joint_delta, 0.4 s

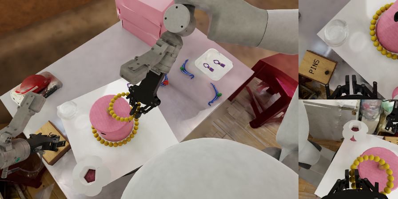R joints 118 48 -111 -103 70 13 70, 299 -23 380, -35 67 -66, 89 46 -1, 11. L joints -128 77 126 -119 -90 60 -12, 382 231 266, 29 -34 -89, -70 -71 4, 6. Camera 108 37 897, 37 -19 -91, -47 -89 0

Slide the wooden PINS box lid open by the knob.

R462375512620503470511489 L592508556498205369905499
